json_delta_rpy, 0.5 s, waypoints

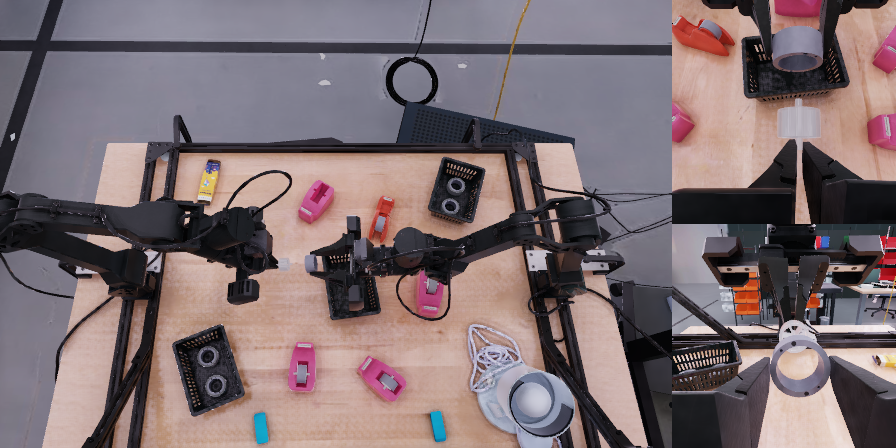R -1 72 174, 0 100 -7, 100 0 0, 34. L -1 157 173, 0 -63 -77, -100 0 0, 3. Camera -302 61 1060, 40 -3 -92, -1 -100 3

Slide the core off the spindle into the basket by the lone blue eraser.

{"right": {"position": {"x": -12.3, "y": -33.4, "z": -33.9}, "rotation": {"roll": -32.7, "pitch": -1.6, "yaw": 2.6}, "grip": 0.00}, "left": {"grip": 0.00}}
